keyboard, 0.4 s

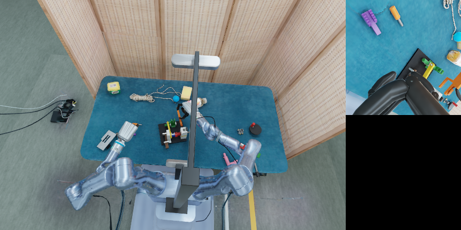R 62 1132 616, -82 55 -14, -23 -9 97, 49, tips -35 94 119, -52 131 136, -52 87 95, -55 85 65, -70 83 53. L -215 1118 498, 38 86 34, 53 -50 68, 25, tips 21 100 114, 44 116 137, 38 76 82, 48 74 63, 62 70 51. Camera 1297, 2 88 47, 100 -2 0

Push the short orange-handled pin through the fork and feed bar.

R> a32 f11 s15 k4 q1 j9 x49 L> z6
